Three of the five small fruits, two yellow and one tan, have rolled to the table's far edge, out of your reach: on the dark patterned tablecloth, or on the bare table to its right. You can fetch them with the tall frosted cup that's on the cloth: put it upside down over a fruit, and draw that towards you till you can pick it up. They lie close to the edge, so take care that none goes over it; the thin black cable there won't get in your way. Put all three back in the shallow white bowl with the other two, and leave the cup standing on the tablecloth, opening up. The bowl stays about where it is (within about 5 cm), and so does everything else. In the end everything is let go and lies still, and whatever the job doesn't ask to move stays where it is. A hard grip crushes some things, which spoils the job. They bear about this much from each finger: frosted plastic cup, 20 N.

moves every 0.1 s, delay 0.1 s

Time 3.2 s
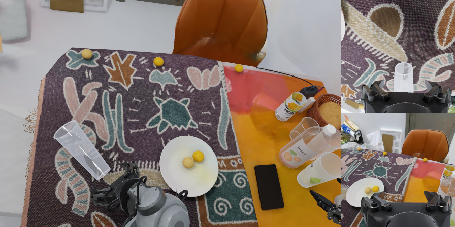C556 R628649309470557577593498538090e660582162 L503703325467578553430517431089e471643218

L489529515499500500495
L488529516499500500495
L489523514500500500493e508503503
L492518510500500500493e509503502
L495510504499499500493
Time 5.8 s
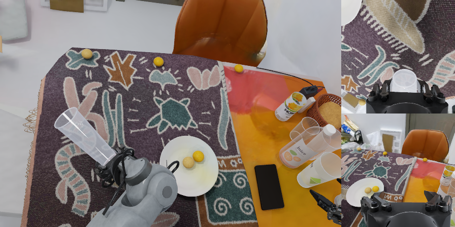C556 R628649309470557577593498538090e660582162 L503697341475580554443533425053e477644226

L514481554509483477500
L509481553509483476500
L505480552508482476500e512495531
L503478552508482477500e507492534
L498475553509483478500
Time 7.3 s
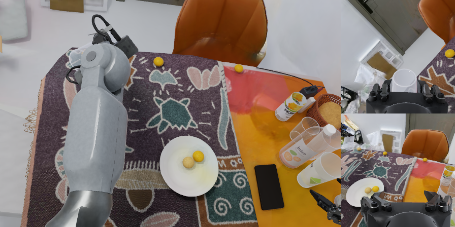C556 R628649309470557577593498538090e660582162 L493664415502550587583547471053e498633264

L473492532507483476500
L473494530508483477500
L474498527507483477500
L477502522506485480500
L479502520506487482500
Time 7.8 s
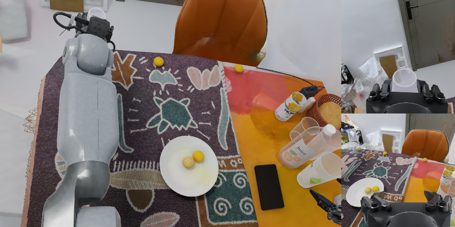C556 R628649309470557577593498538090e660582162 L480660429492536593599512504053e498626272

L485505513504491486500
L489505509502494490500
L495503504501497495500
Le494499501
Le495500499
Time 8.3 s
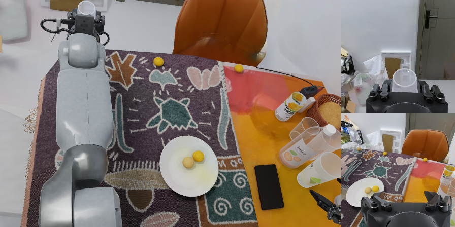C556 R628649309470557577593498538090e660582162 L476661432489533594599499512053e497623276

hold
hold
hold
hold
hold
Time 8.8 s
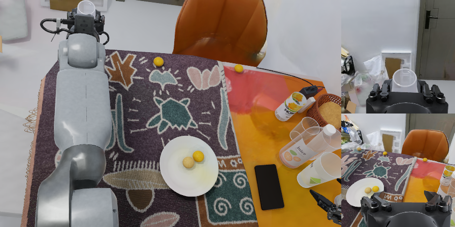C556 R628649309470557577593498538090e660582162 L476662432489534593599500511053e496622276

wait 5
L501498501e500499501
L504492504501501500500e498498501
L507484508503501501500e495497503
L509475511505502501500e491495504
L512471512506503501500e488494505
L514469513506503501500e487492506
L518468513506503501500e485490507
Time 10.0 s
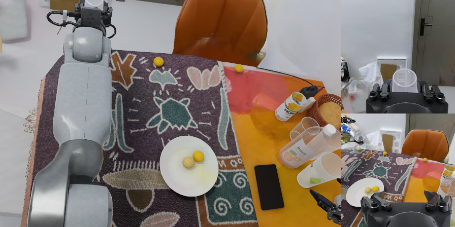C556 R628649309470557577593498538090e660582162 L483650438494526596600498507053e491620278

L520470511506504501500e483489507
L520475509505504501500e482489507
L518480507504504501500e481487507
L517486505502504502500e481486507
L511495501e480486506
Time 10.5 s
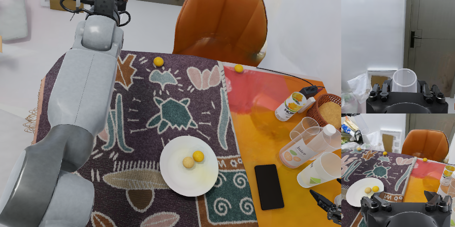C556 R628649309470557577593498538090e660582162 L493641441500520598600497501053e482614281

L506501499500501501500e480485505
L502507497499501501500e480485505
L495513496498500502500e481485505
L489517494497499502500e482485504
L483521493496498502500e482485503
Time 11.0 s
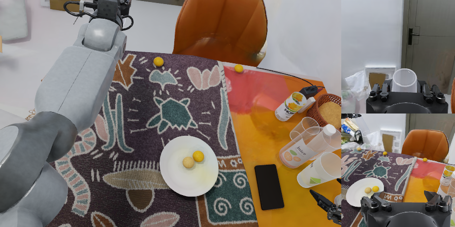C556 R628649309470557577593498538090e660582162 L493647439500524597600496501053e474608282

L477522492496496503500e483486502
L474521491496496503500e485487502
L474520490496496502500e486489501
L474517491496496502500e488490500
L479513493497497502500e492492501
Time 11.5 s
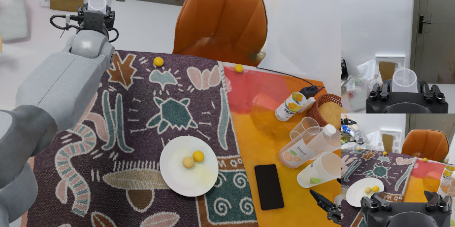C556 R628649309470557577593498538090e660582162 L480659434492532594600499509053e467602283

L484508495498497502500e494493501
L488504498e496496501
L496499500e498498500
L498498501
L499497501
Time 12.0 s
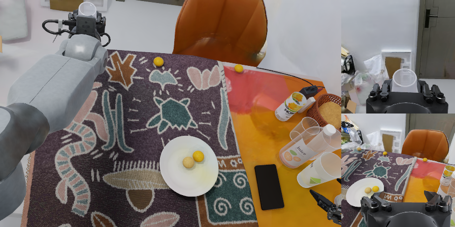C556 R628649309470557577593498538090e660582162 L476662432489534593599501512053e465600283

L499497501
L499497501
L499497501
L499498501
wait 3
L500512500499500499500
L502525500498500499500
L502534499497500500500
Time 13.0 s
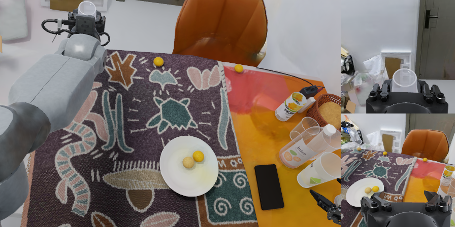C556 R628649309470557577593498538090e660582162 L477665433489534593599500511053e468601284

L501535499
L497526499
L495521498
L496510496493500500500
L499504493486500499500
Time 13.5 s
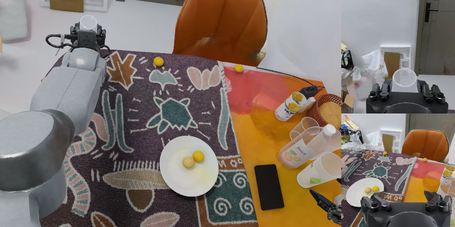C556 R628649309470557577593498538090e660582162 L476678431489543590599500512053e474603286

L501494490484500498500
L506495485483501498500
L508499475484501498500
L507500470486501498500
L508502464491501499500
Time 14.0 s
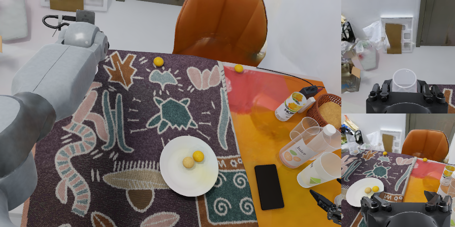C556 R628649309470557577593498538090e660582162 L477678421491566575599500512053e464598283

L509501462496501499500
L512504458498502499500
L512503458
L512501466
L511501474e483496488
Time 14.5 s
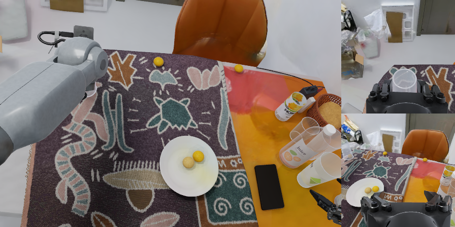C556 R628649309470557577593498538090e660582162 L479679401491568572599500512053e450598274

L507487491e490489498
L503473504
L510457510501503499500
L519451507502504499500
L540473501504509499500
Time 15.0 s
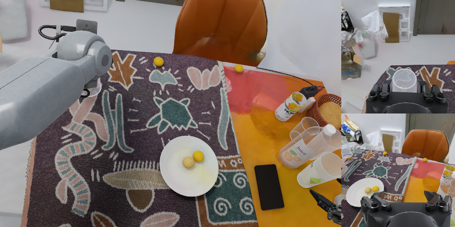C556 R628649309470557577593498538090e660582162 L485663402495567574600500507053e447594273

L560497496506514499500e505498506
L567516490506516499500e510504507
L566515490506516500500
L563514491506515499500
L564515490506515499500
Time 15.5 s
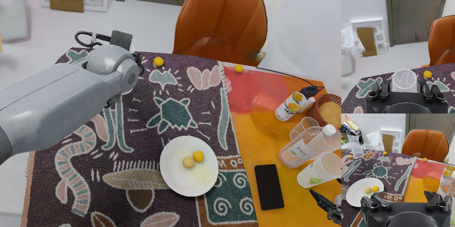C556 R628649309470557577593498538090e660582162 L514666401514558580599499483053e450595276

L554515491505513499500
L546514492504511500500
L531510495503508500500
L524508496502506500500
L510505499501503500500
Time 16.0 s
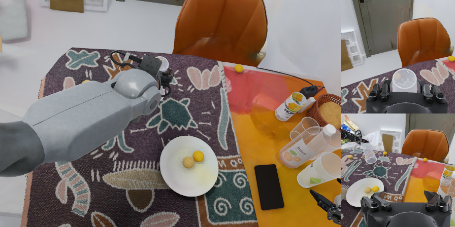C556 R628649309470557577593498538090e660582162 L535671399529552580594500466053e456598279

L505503498
hold
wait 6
L500506500496500502500
L500512500493501505500
L501513502493501505500
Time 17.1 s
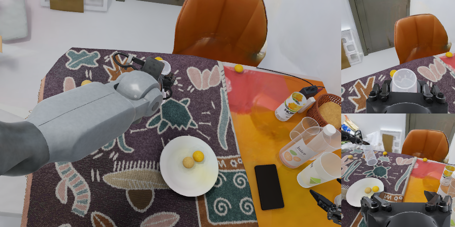C556 R628649309470557577593498538090e660582162 L536675398529558577593501464053e458599280

L500514502493501504500
L499515501496500502500
L499512502
L499509500499500500526
L500504499499500500526
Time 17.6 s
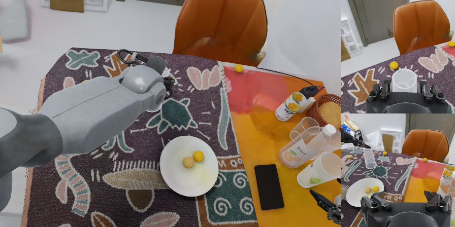C556 R628649309470557577593498538090e660582162 L536681398527563573593502464065e462598282

L500499501500500500520
L501498501500500500505
L496488489
L492478478
L475482474500496499500
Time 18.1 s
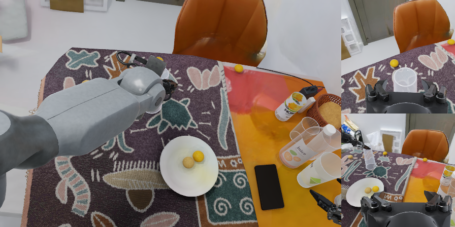C556 R628649309470557577593498538090e660582162 L532677393526563573594502465078e457598279

L465490474500493499500
L453515486500489499500
L450531499500486499500
L444542504498484499494
L439541507499483499494
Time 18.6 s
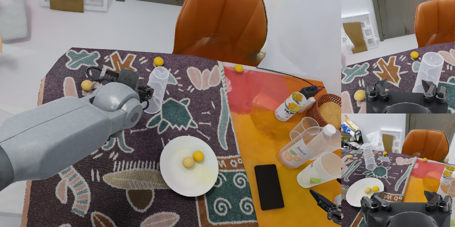C556 R628649309470557577593498538090e660582162 L511685388512563577599500484076e449601271

L438540508499483500494
L439542507499484500500
L450536515499487500500
L459533521499489500500
L476521524500493500500
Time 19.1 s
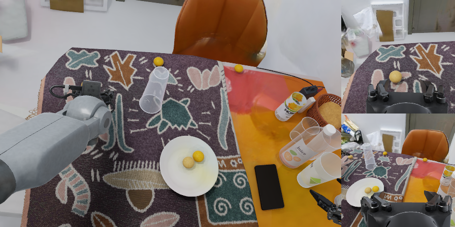C556 R628649309470557577593498538090e660582162 L484704395493564577600500509071e454608270

L485515521500497500500
L492507513
L494501506
L498499502
L501498501
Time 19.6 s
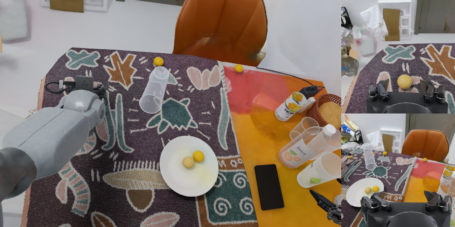C556 R628649309470557577593498538090e660582162 L481707399492564577599500511071e459610273

L501498501
hold
hold
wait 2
R502501500e502499501
R506503501499500498500e507495504
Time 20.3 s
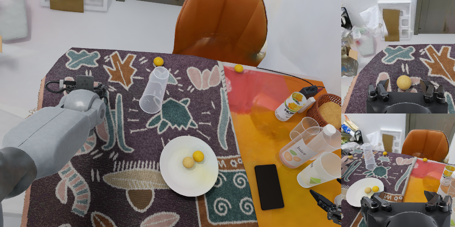C556 R628648309470556577593498538090e662581163 L481707399492564577599500510071e459610273

R514506503498499496500e515491509
R520507505498498493500e523486515
R526508509498498491500e530481521
R528509513497497490500e535477528
R530508519497495489500e539475536
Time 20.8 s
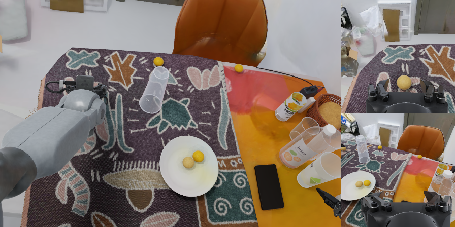C556 R638652313475562575591489539090e671574172 L481707399492564577599500511071e459610273

R529506526498494489500e540473544
R526504533499494488500e540473552
R520502541499493488500e539475560
R509501549500492490500e536478568
R498500557502492491500e531482576
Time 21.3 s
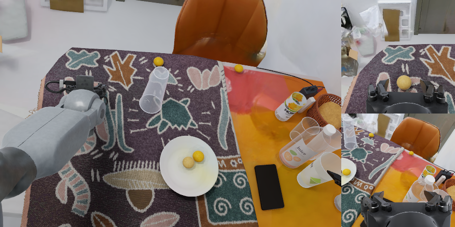C556 R650653334482566573583470548090e689563202 L481707399492564577599500511071e459610273

R485502562503491493500e525488581
R469503566503491495500e517496586
R455505567504491498500e509504588
R439508565504491501500e501511588
R429513560504492503500e492520586
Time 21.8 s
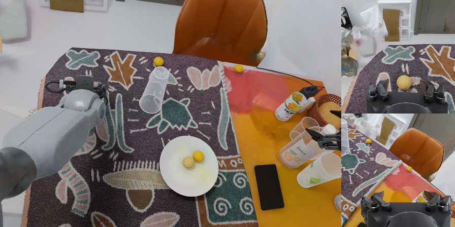C556 R632653366475561575575463555090e692564240 L481707399492564577599500511071e459610273

R416516554503493506500e484528582
R409518546502494508500e477534576
R404516539502495510500e471539568
R403519529500497512500e466543560
R405520521499499513500e462544551
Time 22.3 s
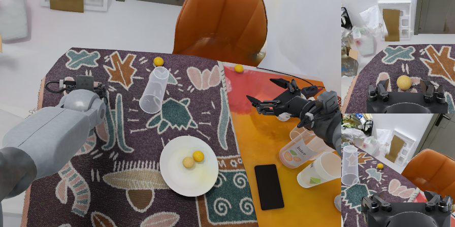C556 R590661386462553576577473557090e680579272 L481707399492564577599500511071e459610273

R409519513498500513500e460545542
R414519506497500512500e459543534
R422517502496501512500e461540526
R432516498495501511500e463536519
R443513496496502510500e468531513
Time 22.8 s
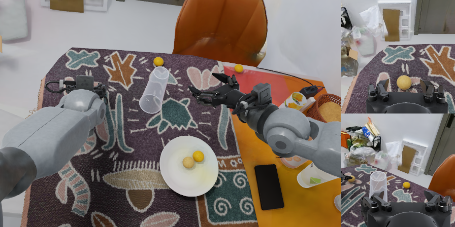C556 R556668387455550574582490557090e664596286 L481707399492564577599500511071e459610273

R455511496496502508500e473525509
R467509495497501505500e480518506
R481505497498501503500e488511503
R492502498e495505501
hold
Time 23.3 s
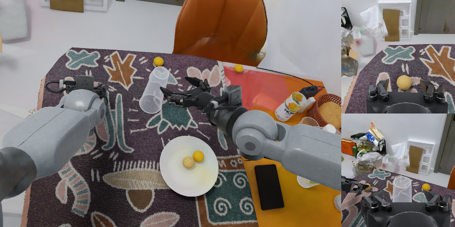C556 R542671385452549572583500555090e654605289 L481707399492564577599500511071e460610274

hold
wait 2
R495508510 L500507504500500500494
R489515519 L499513508500500500494
R484518524500500500494 L499517508500500501489
R482517525501500500494 L496519507499499501492
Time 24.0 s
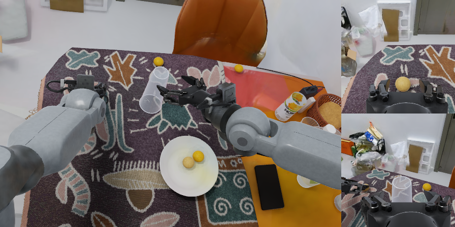C556 R539676391453550572584500555089e650607291 L482710402492563577599499510063e465611275

R485514521501500500488 L496518506499499501488
R488510515500500500488 L496516506500500501488
R493504509500500500488 L496511503500500501488
R496500504501500500488 L496506499499500501488
R498499501501499500488 L498502499499500501488
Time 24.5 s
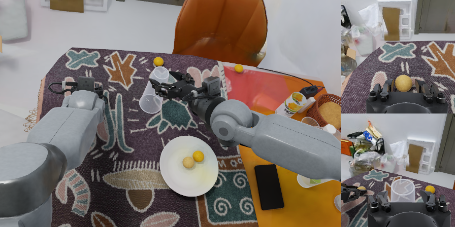C556 R534680397453549573584500554068e641609294 L481716405492564577599500511042e474613278

R499500500500499500488 L500501499500500500488
R500500500500500500488 L501501500500500500488
R500499501500500499488 L501501499500500500488
R500499500500500500491 L501501499500500500494
R499499500500500500495 L501501499500500500494
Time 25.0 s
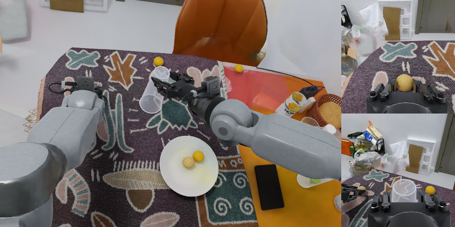C556 R534680398453549573584500555054e641609295 L481716405492563577599500511037e474613278

R499500499500500500495 L499501500500500500494
R499501499500500500495 L499501500500500500504
R499500499500500500505
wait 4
R500484501 L504486497
R501468503 L507472494
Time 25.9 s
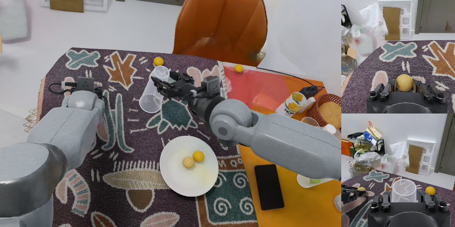C556 R534678396453551572584500555054e641608296 L480714403490564576599501512037e468612276

R507458530504501502500 L524464484499505499500
R514461554506502503500 L542464474498509499500
R520473569507504502500 L554477462497513499500
R518478573507504503500 L557488456496515500500
R515485565506504502500 L554495453495515501500
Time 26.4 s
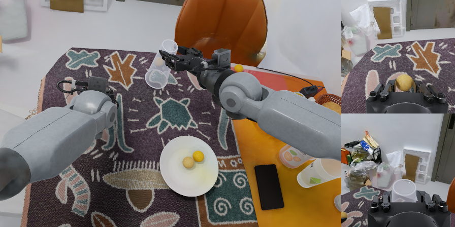C556 R539665423453542578585499552054e636604300 L498703387502568573600502495037e454607271

R515486559506504502500 L553495453496514501500
R509489543504502502500 L552494454496514500500
R508491532503502501500 L551495453495514500500
R503493518 L548494453495514501500
R501496508 L549493454496514501500
